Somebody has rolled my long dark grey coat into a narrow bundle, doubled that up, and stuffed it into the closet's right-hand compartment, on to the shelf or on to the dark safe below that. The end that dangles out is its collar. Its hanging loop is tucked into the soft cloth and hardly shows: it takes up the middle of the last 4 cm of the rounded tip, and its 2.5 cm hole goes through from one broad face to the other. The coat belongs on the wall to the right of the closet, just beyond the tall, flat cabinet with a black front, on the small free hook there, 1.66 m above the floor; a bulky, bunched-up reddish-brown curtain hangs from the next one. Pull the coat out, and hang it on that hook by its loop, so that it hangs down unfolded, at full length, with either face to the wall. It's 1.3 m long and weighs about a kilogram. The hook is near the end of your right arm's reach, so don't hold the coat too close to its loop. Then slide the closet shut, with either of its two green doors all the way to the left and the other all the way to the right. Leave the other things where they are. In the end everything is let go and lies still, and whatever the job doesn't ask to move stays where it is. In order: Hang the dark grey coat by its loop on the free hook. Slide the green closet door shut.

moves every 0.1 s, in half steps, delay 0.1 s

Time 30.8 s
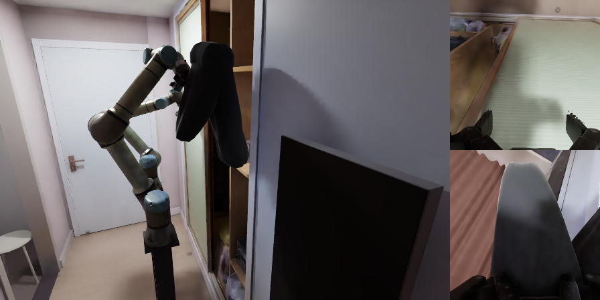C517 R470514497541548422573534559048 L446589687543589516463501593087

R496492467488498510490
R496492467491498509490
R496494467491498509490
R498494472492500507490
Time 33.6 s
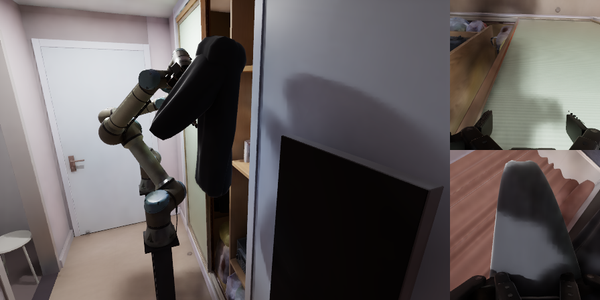C517 R471508459525540412560565547048 L446589687543589516463501593087

R507496468493502501490
R504496479
R505500480495500502490
R507500477496502500490
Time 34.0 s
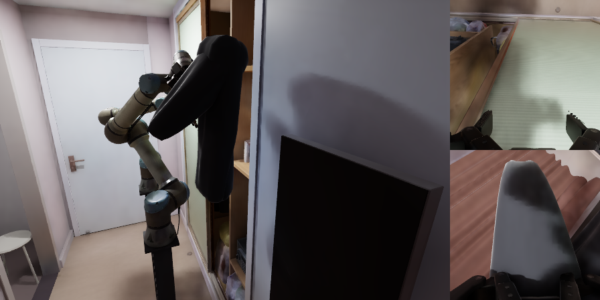C517 R472508454524537410560568544048 L446589687543589516463501593087

R509500469493502501490
R509500469495502502490
R510502467494502504490
R508500466495502502490
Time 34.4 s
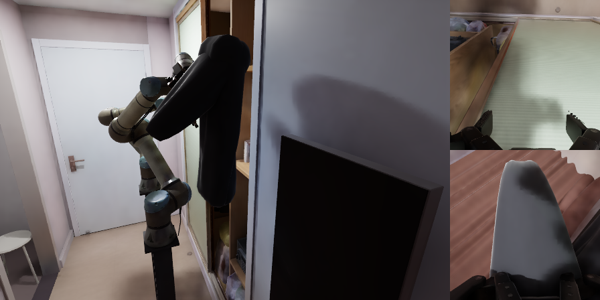C517 R473508449522534409559570540048 L446589687543589516463501593087

R510500467493502501490
R509500469495502502490
R507500481
R506500479496500503490
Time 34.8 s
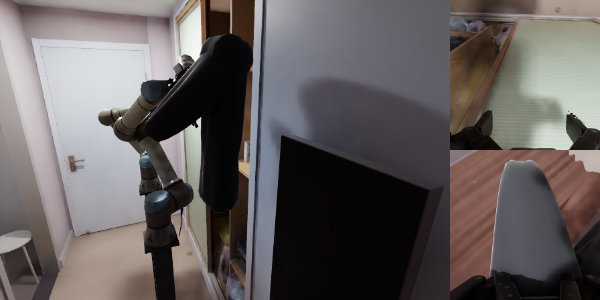C517 R474508443520531407559572537048 L446589687543589516463501593087

R508502475496500504490
R508502466495500506490
R507502468495500506490
R507502468494500504490
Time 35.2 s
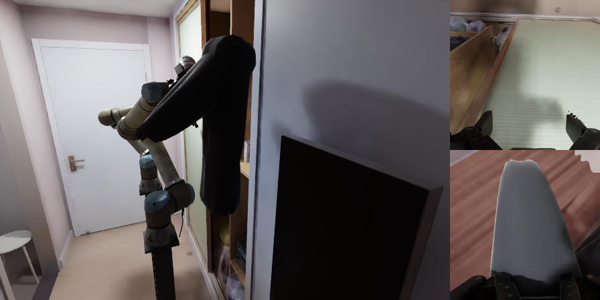C517 R475508439519529406557574534048 L446589687543589516463501593087

R507502468494502504490
R508502466495502506490
R508502466495500506490
R506502479
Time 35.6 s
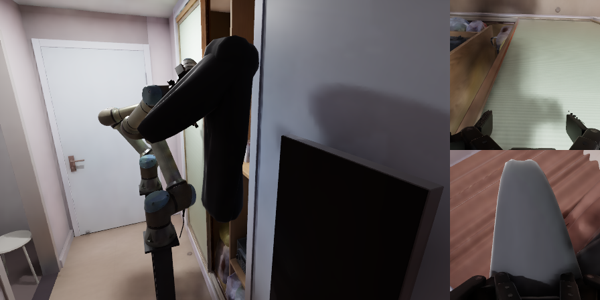C517 R476509433517526405555578531048 L446589687543589516463501593087

R505502480496500504490
R504500478496500507490
R505502467495500511490
R506502465493498510490
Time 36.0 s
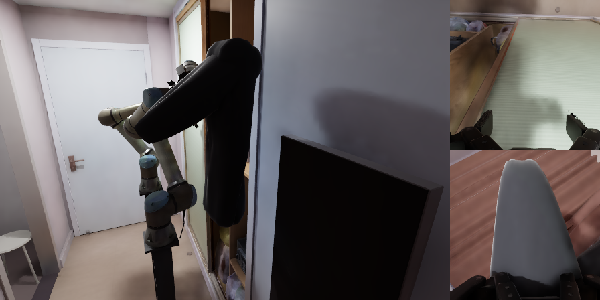C517 R477509428516524404552580529048 L446589687543589516463501593087

R508502466493500510490
R505502467494500508490
R505502467496500509490
R504500470494498508490
